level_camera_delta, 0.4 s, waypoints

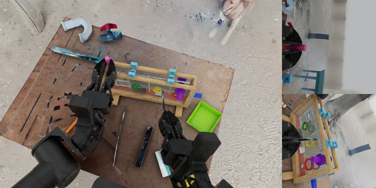R 77 681 220, -18 40 90, 92 39 2, 5. L -103 635 372, 20 -1 98, 98 -7 -20, 13. Camera 845, 0 92 39, 100 0 0

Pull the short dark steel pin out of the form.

R506560495506456473495 L500500500500500500487
